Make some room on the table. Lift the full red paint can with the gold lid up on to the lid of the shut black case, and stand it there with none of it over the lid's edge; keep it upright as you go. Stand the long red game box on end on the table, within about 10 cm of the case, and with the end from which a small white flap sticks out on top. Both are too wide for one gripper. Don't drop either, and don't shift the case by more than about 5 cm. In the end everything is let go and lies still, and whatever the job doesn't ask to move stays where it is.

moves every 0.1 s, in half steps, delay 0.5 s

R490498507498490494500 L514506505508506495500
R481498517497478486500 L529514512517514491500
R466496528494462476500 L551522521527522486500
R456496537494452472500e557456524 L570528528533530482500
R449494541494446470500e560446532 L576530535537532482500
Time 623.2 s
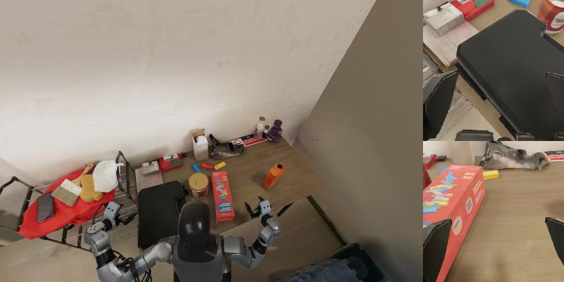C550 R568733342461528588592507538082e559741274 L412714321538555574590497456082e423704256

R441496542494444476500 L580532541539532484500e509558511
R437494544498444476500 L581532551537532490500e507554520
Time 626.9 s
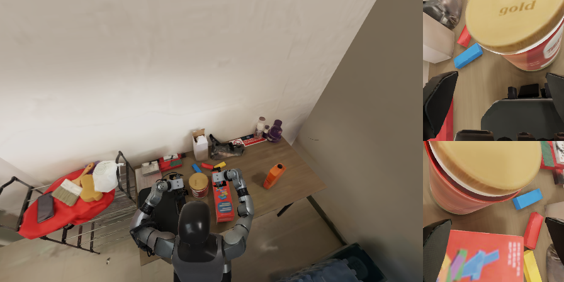C550 R510741375431569522485457589082e555717320 L474740368564563544516544412082e428721306

R469516488500494504500 L538506496504508496500
R455508479500488506500 L545498491502512494500
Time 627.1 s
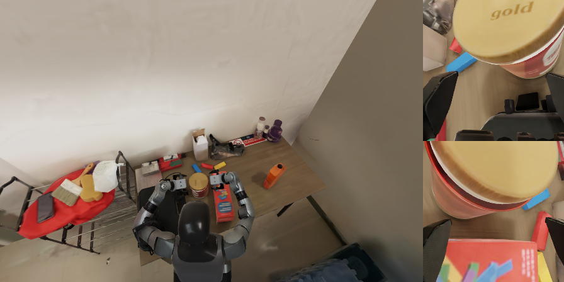C550 R507744373432570523487457589082e555719319 L477743369566563541514543411082e429723307

R451504477500486508500 L549492485502514492500
R447502475500484508500 L553490483503516490500
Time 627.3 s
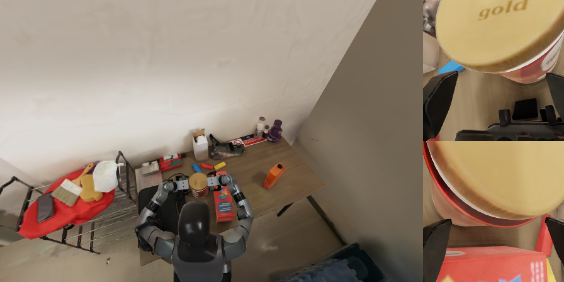C550 R504746373432570524487457589082e554720319 L480747369566563540513543411082e431724308

R445496475501484510500 L553484483505518488500
R445490477503482512500 L555480485507518486500
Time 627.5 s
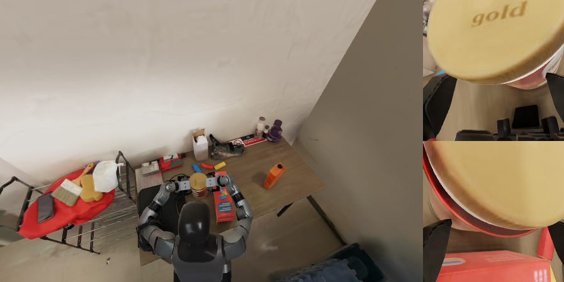C550 R503747373433570525487456589082e554721319 L481747370566563541513544411082e432725309

R443476478503482512500 L555466485509520487500
R443464478505482512500 L555452487511520487500
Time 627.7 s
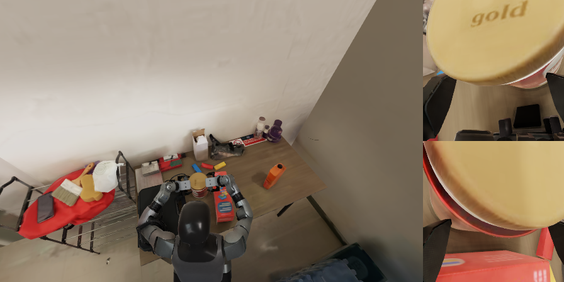C550 R503747373433570525487456589082e554721319 L481747370565564541513544411082e432725309

R445436477503482512500 L553424485509520487500
R449408475505482512500 L551396485511520489500
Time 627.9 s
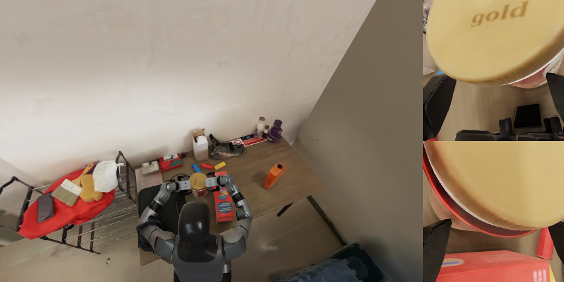C550 R503747373433570525487456589082e554721319 L481747370565564542513544411082e432725309

R449386477507480512500 L549378485511518487500
R451384477507480512500 L545378485511516487500
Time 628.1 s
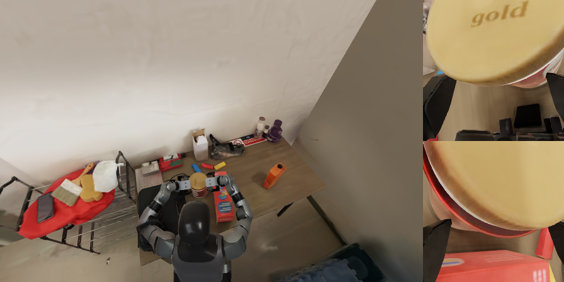C550 R503747374434570525487456589082e553721319 L481747370564564541513544411082e432725309

R451420475505480512500 L545416483509516487500
R451450475505482512500 L545446485509518489500
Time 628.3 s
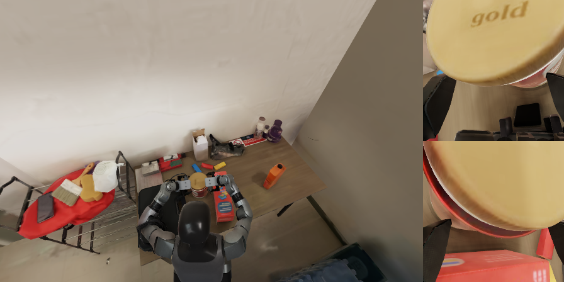C550 R503746373435572524487458590082e554720320 L481746370564566540512543410082e432724310

R451470477505482512500 L547464487509518489500
R451470479507482512500 L547466489511518489500
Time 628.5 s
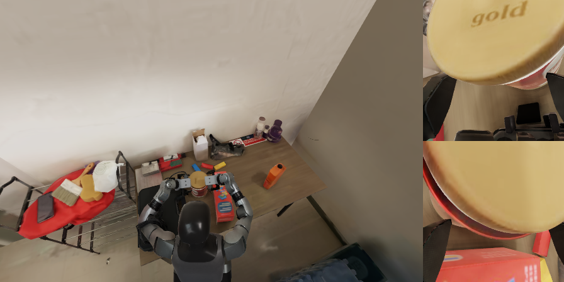C550 R504738374435571525488457589082e554717321 L481738370564565541512544411082e432721312

R451472479507480512500 L545466489511518489500
R451472479507480512500 L545466489511518487500
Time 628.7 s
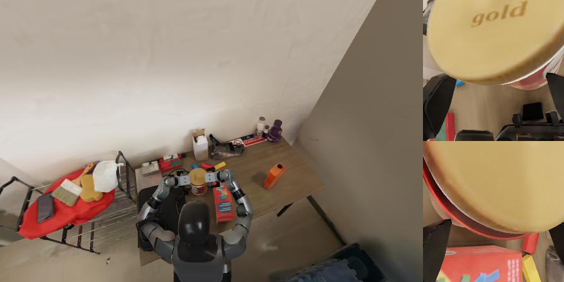C550 R503732373434571525487457589082e554714322 L481731370564565541512544411082e432718313

R451472479507480512500 L547466489511518487500
R451472479507480512500 L547466489511518489500
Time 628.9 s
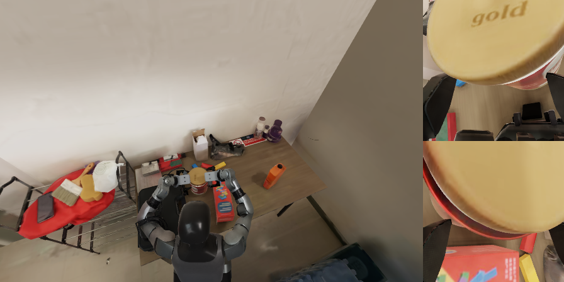C550 R504732373435572525487458590082e554714322 L481731370564565540512543410082e432718313

R441454476507478512500 L533450484511514489500
R432436472507476512500 L521434479511510489500
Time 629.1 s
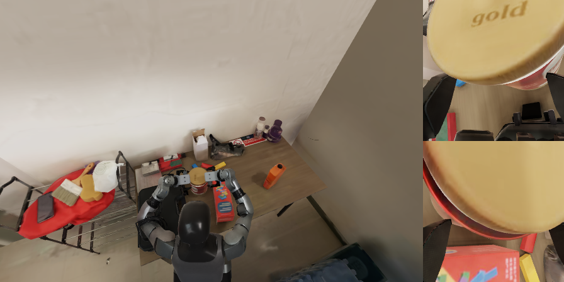C550 R504732373435572525487458590082e554714322 L481731370564565540512543410082e432717313

R418414465505472510500 L504410472511506491500
R412402460505470510500 L494400468508502493500
R403414456503466510500 L480414463508498493500
R395434449501464510500e453450519 L475436458506496492500
R407456454501468508500e463460514 L484456465506500492500
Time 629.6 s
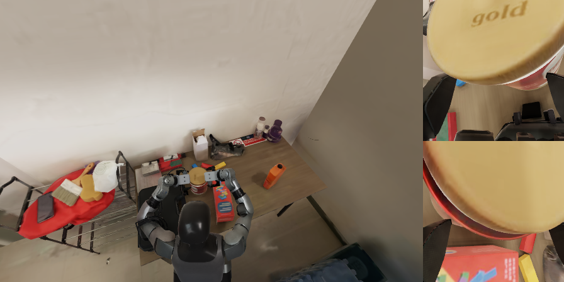C550 R502729373434571524486457589082e553712323 L479728369564565541513543411082e431716313

R403470450501468508500 L480468467508500493500
R397478447501466510500 L470480466508498493500
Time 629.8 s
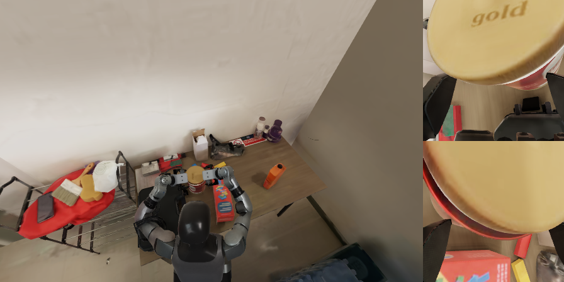C550 R498722372433571522483456588082e550708325 L476721367562565544516544412082e429713311

R395480447503466510500 L470478468510498493500
R395474447505468510500 L468476470512500493500
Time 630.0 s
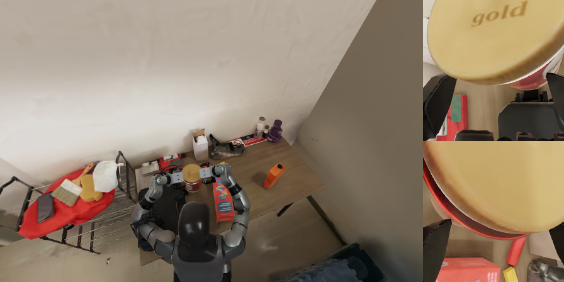C550 R492717370432571518478456587082e548704326 L470716364560565547521544413082e426710309

R393472445505468510500 L462474468512498495500
R397474445505470512500 L464476470510500497500
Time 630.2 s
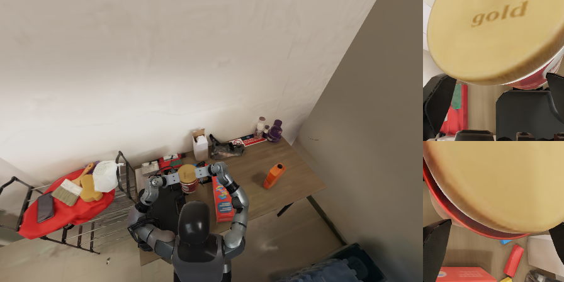C550 R489715369432572516475457587082e545702327 L467715362558565549525543413082e424709305

R393474441505470512500 L462474470512500497500
R389472441507470512500e438476496 L454474471514500497500
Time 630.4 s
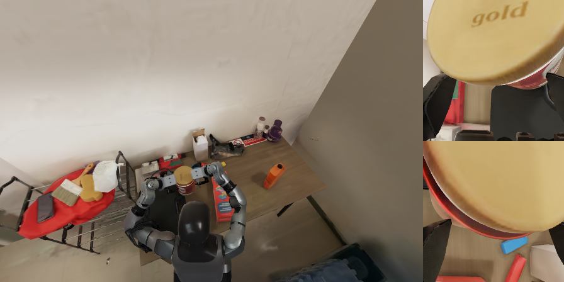C550 R482717366431572511470459586082e542701328 L461716359555566551530542414082e422709300

R395476441505472510500e440476494 L457476475514500497500
R396474439505472514500 L456476473512502499500e494506464
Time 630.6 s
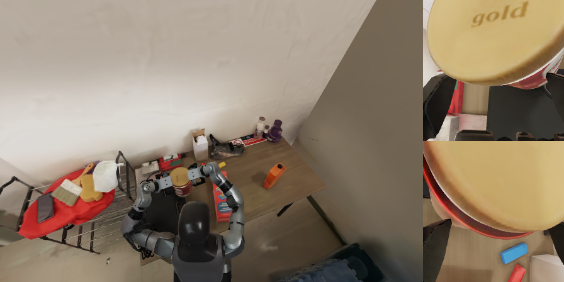C550 R477716364431572508467459585082e538701329 L455717356554566553533541415082e420710296

R390478433503472514500 L450480471510502501500e495502460
R396480431503474512500 L458482473508502500500
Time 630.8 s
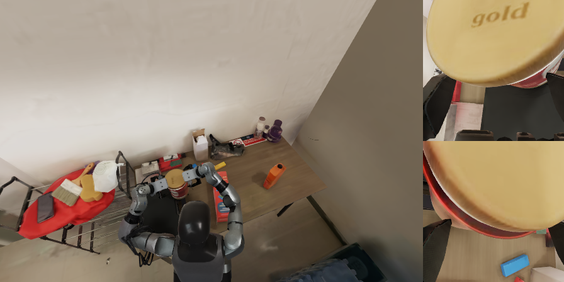C550 R472716363430572505464459584082e534700329 L451716354552566554536541416082e419711292

R402478434503474512500 L463480478512504499500
R404480436503476512500 L465484480512506501500
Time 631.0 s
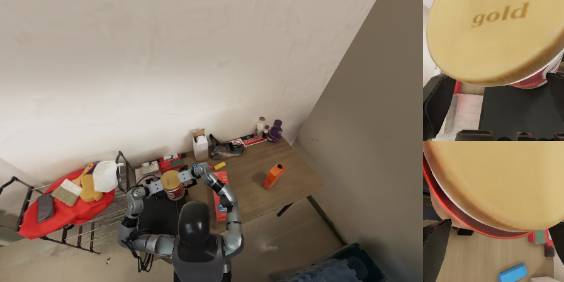C550 R466716361431572504461458582082e530698329 L445716351551565557539541418082e419713289

R408486436501478512500 L465488480510506501500e498494472
R422484441503480514500 L481486487510506503500e498484474
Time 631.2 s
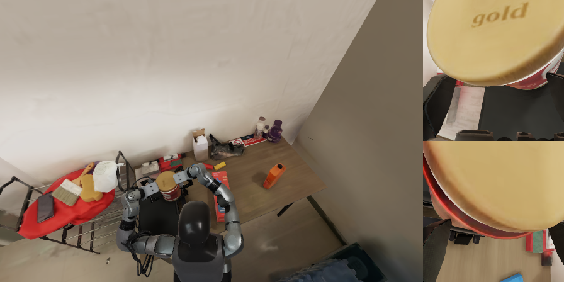C550 R459716359430572502459459581082e525697328 L439716348549565558541541419082e419714285

R432490442503478512500 L493492492508508500500
R441490448503478514500 L502492498510510499500
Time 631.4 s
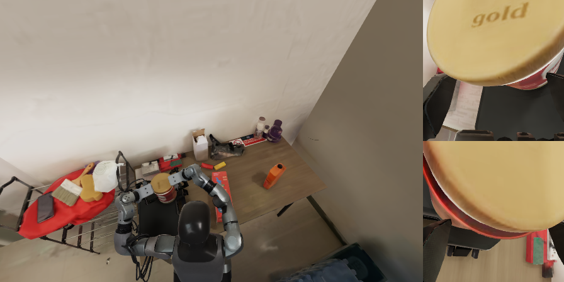C550 R453716356430572500457458580082e519695326 L433716346548564560543542420082e419715282

R445496450503480512500 L504498498510510499500
R445496446503478512500 L506500498508508499500e499490480
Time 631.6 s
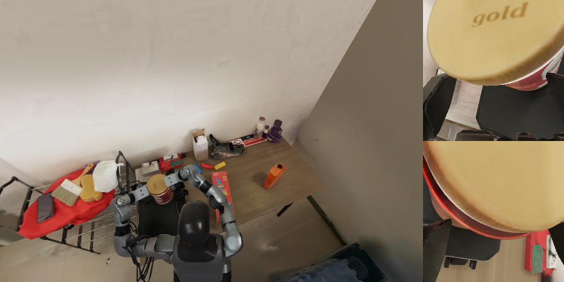C550 R448717354430572499457459580082e515695325 L428717343547564560544542421082e418715280

R451490449503480512500 L510496501508508500500e497480480
R459490453501480510500 L518492503506510498500
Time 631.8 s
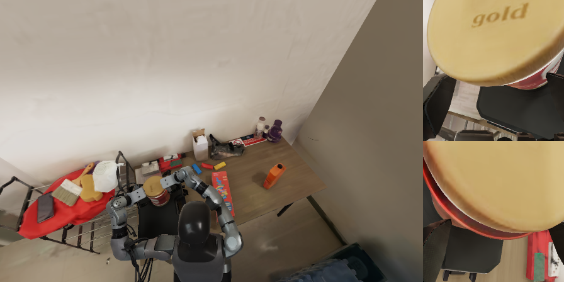C550 R447717354430571499456458580082e514694324 L427717343546565561544543421082e418714278

R465488458503482510500 L524486505508512499500
R467492458501482510500 L524490505506510498500
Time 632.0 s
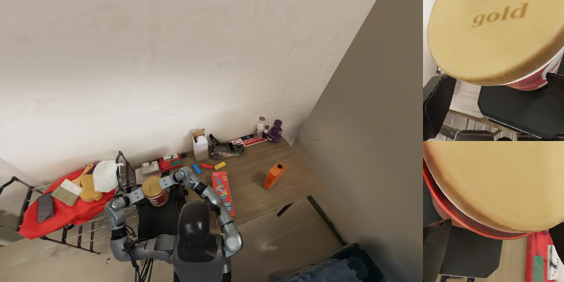C550 R445718353430571499456458579082e512695323 L425718342547564561544543421082e418715277

R467494456501482510500 L524494503506510498500e499480490
R467498456501482508500 L524498503504510498500e499478488
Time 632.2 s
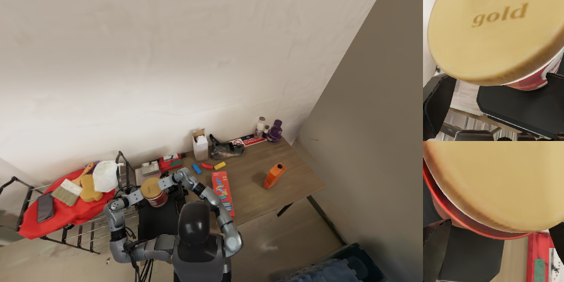C550 R444720352430571498456458579082e511695323 L424720341545565561545543422082e419714276

R467494458501484508500 L524492503506512498500
R469494458501484508500 L522492505504512498500
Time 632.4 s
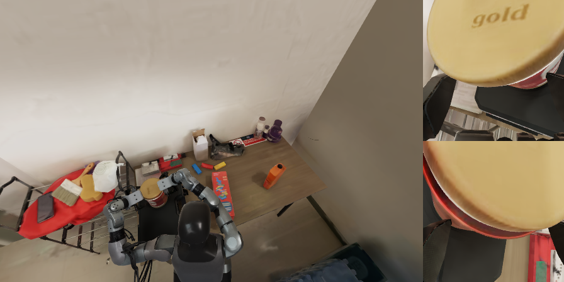C550 R443720352430571498455458579082e511695322 L424720341546564562545543422082e418714275

R467494458501484508500 L522492505504510498500
R467494458501482508500 L522494503504510498500
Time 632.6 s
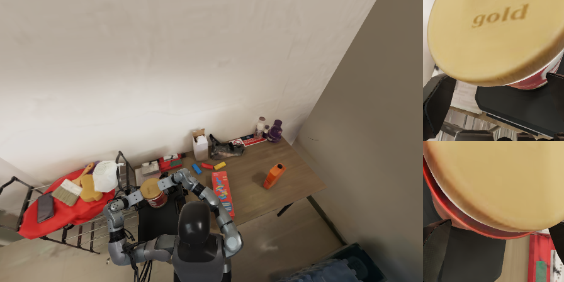C550 R443721352430571498455458579082e511695322 L424721341545564562546543422082e418712273

R467494458501482508500 L522492503504510498500
R467494458501484508500 L522492503504510500500
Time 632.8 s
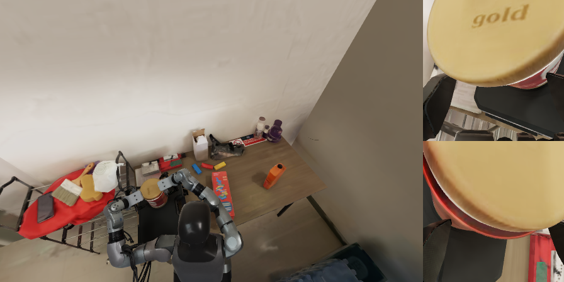C550 R443721352430571498455458579082e511696323 L424721341545564562546543422082e418712273

R467494458501484508500 L522494503504510500500
R467494458501484508500 L522492503504510498500
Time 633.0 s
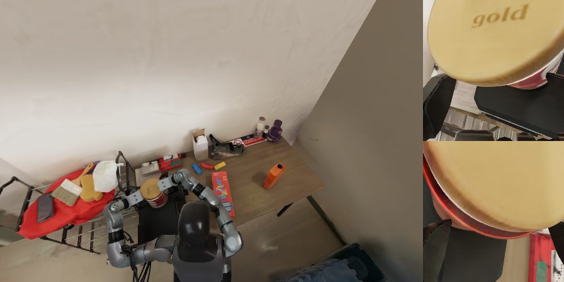C550 R443721352430571498456458579082e511696323 L424721341546564562545543422082e418711273

R467494458501482508500 L522492503504510498500
R467494458501482508500 L522492503504510498500
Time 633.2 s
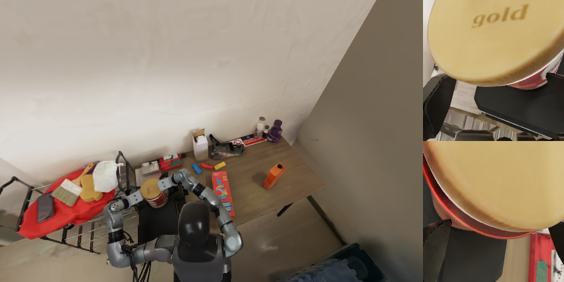C550 R443721352430571498456458579082e511696323 L424721341546564562545543422082e418711273

R478500473502490506500 L518496503502508500500
R489506487502496504500 L512498505502504500500
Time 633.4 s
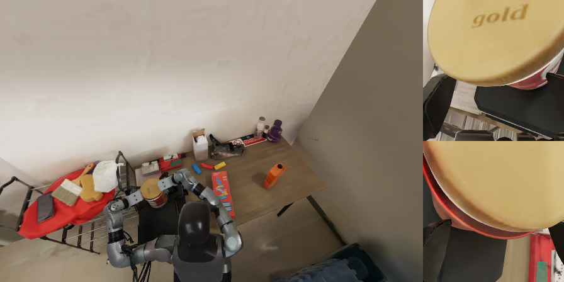C550 R443721352430571498456458579082e511696323 L424721341546564562545543422082e418711273

R502508500502500502500 L500502500500502500500
R511512513500502500500 L490504495500498498500
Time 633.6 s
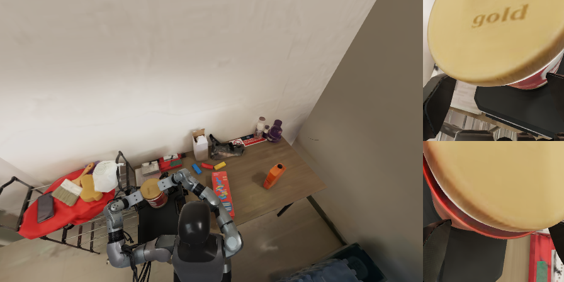C550 R443721352430571498456458579082e511696323 L424721341546564562545543422082e418711273

R525510514 L477502485e501484486
R541508519 L468502474e501482482
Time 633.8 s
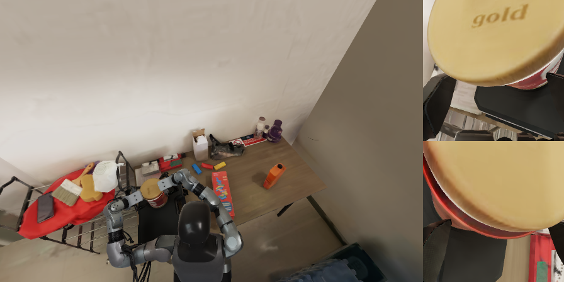C550 R444721352430571498456458579082e511696323 L424721341546564562545543422082e418711273

R547512517498502500500 L478508461495498488500
R538518508498500502500 L497508456497500478500
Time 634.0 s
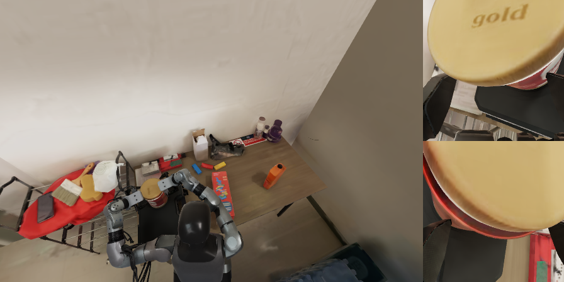C550 R444721352429570498456458579082e512696323 L424720341546564562545544422082e418711273

R546524507498500508500 L510530431490496461500
R554524507497498512500 L519538413489496451500e524516429
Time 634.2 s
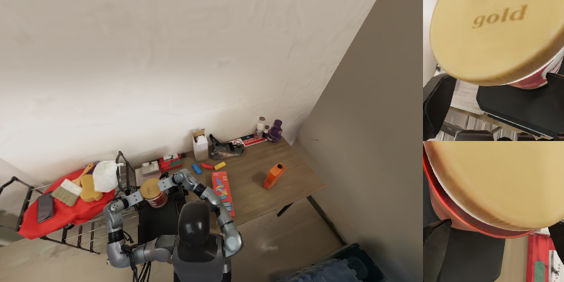C550 R444720353428570499456456578082e514697324 L422720341545563563544545423082e418711271

R569520512499500514500 L530542406487496445500e533510422
R564514502499496514500 L539530414491498445500
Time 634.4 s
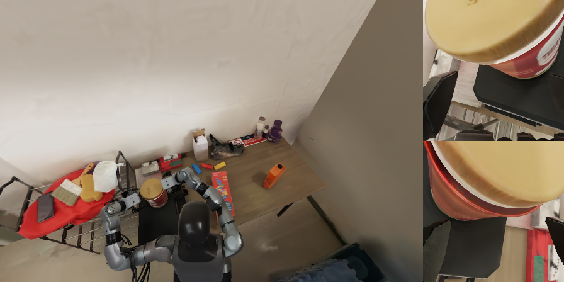C550 R449720355428570499457456579082e517698326 L419721338546563563546544423082e419710269

R574506501499496516500 L560522432494498443460
R584500501499496518500 L574522440492500441460
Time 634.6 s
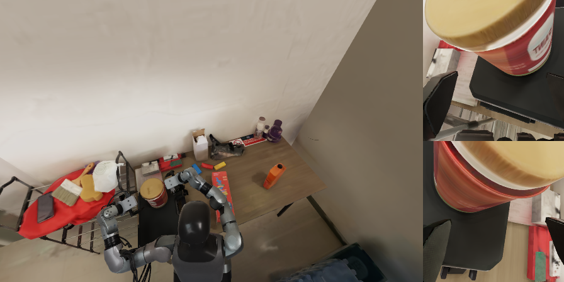C550 R452722356427568499457456579082e522701327 L419723333551559563551538423082e420713265

R600488498499496518500 L604514468492502443460e537492448
R612482497497500516500 L623506490491504447460e535486454
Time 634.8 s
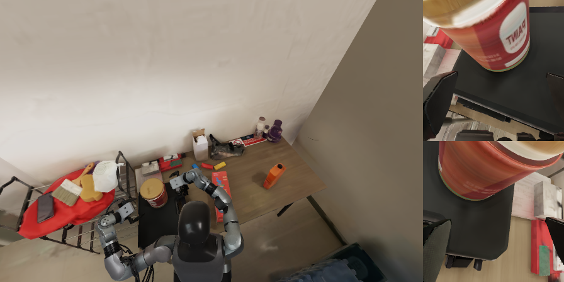C550 R459725357425566499459455580082e529705328 L421728324558554561558526423082e423715259

R611476493495502514500 L639494517495506458463
R603474490495502512500 L640486533498506466478
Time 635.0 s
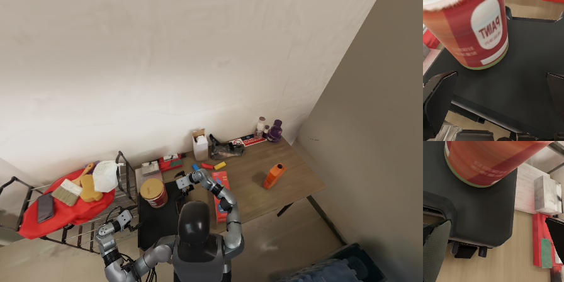C550 R468726359422562499462453580082e538709328 L426730316566542562563513424059e427717252

R593478486497502510500 L638488541498510476500
R591484486496504506500 L633488546497510482500
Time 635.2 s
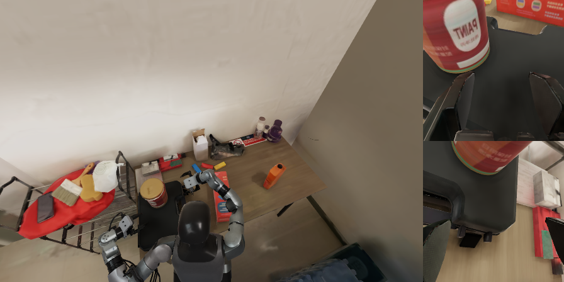C550 R475726359420560499464452580082e544710326 L432732314571534562564504424038e430717249

R591488484496506504500 L633492550495512490500
R593492484496506504500 L631498550492512494500
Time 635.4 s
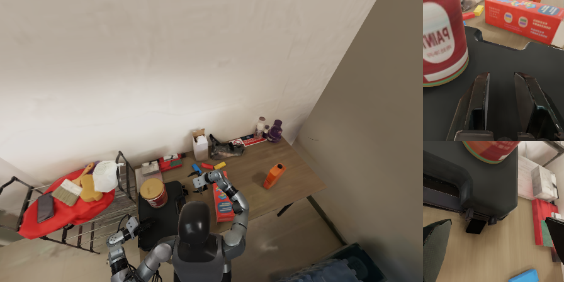C550 R486724359418557499466452581082e551712324 L443731315576526560563497422003e432717247

R597504480496510502500 L629508548492516501500
R598510478496512502500 L628520544492518507500
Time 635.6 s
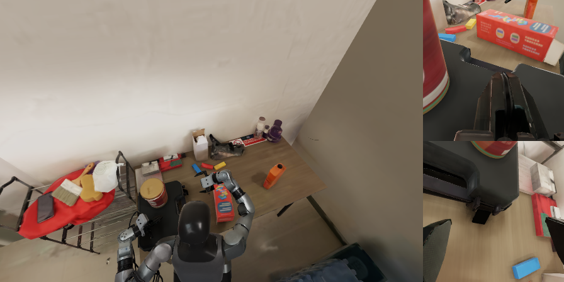C550 R495722358417555500468452582082e557712321 L455729320578520559561495421000e431718248

R604528472496514498500e556486431 L626540538491522517500
R606540469496516496500e553482425 L622562530484524527500
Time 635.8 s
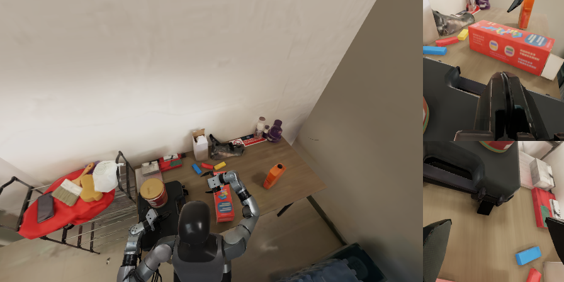C550 R505721357416555501470453583082e564712316 L469727327582517555557497418000e427721256

R604558464496518494500 L603590514480526539500e537516649
R593572462494518496500 L588612499477528547500
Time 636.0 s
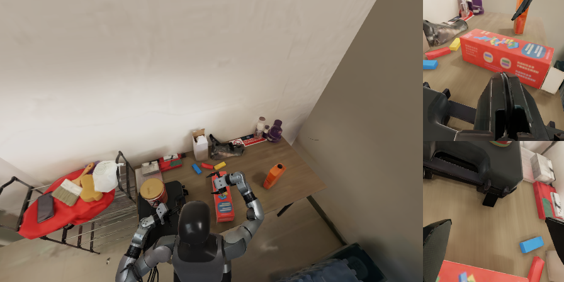C550 R511722356416555502472454584082e567712313 L478726332584516552553499415000e423721265

R590576466498520494500 L567616488483530551500
R586580469500520492500 L555612485491528554500
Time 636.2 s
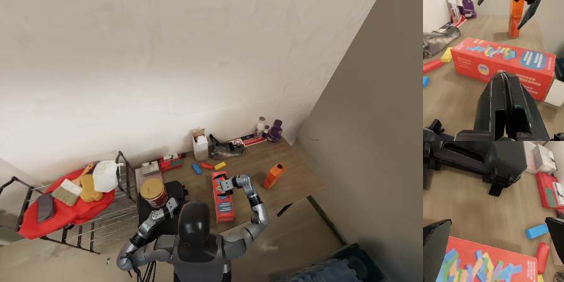C550 R521724353417556505475456586082e572711307 L490724337587517547547506412000e421722280

R568566476503516490500 L533590484493522546500
R553550483502512492500 L521568483494516534500
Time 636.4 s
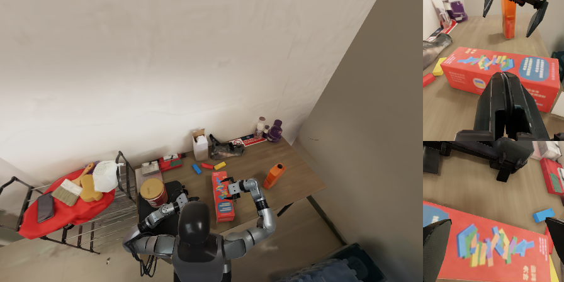C550 R532732348420559508479460589082e577710299 L503728340589527537536511407000e425724298

R531526492500508494500 L507544490495508520500
R520514495498506498500e502490494 L502524492495504510500
